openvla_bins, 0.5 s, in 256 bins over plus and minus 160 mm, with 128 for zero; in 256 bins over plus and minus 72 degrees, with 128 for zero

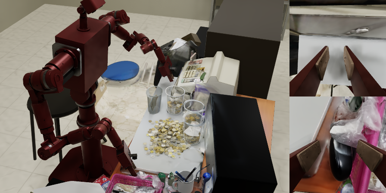R -55 364 1695, 45 84 30, 8 30 -95, 64. L 182 -122 2345, 43 78 46, -24 59 -77, 24. Camera 1280, 0 -83 -56

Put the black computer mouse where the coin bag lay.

127 130 129 128 128 128 221 128 128 128 128 128 128 85
